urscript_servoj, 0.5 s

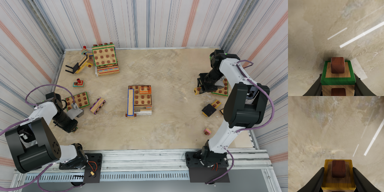R joints -6 104 83 -68 -12 73, 341 -309 102, 3 21 -98, -98 -18 -7, 31. L joints 23 79 38 -52 0 54, 165 379 23, -4 0 -100, -50 -86 2, 31. Camera -113 -6 845, 49 0 -87, -2 -100 -1
servoj([-0.0996, 1.8210, 1.4533, -1.1897, -0.2057, 1.2715]) # right
rq_move(168) # right
servoj([0.4040, 1.3709, 0.6569, -0.9034, -0.0060, 0.9409]) # left
rq_move(168) # left

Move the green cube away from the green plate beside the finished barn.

servoj([0.0367, 1.9242, 1.3921, -0.9975, -0.2596, 1.6157]) # right
rq_move(255) # right
servoj([0.3962, 1.3733, 0.6508, -0.8675, -0.0032, 0.9289]) # left
rq_move(255) # left
